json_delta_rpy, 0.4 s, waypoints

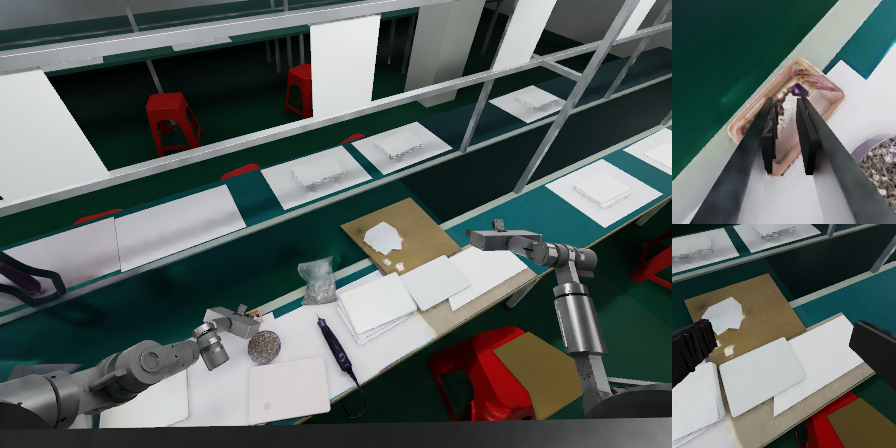R 723 -521 374, 76 -1 -65, 0 -100 2, 96. L 593 287 36, 52 -21 -83, -38 -93 0, 14. Base. Camera 60 -2 1173, 66 -3 -75, -2 -100 2

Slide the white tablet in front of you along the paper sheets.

{"right": {"position": {"x": 0.0, "y": -0.2, "z": -0.2}}, "left": {"position": {"x": 2.5, "y": 10.0, "z": 4.6}, "rotation": {"roll": 1.0, "pitch": 2.0, "yaw": 2.3}, "grip": 0.13}, "base": {"forward": -0.1, "left": 0.0, "turn_left": 0.0}}
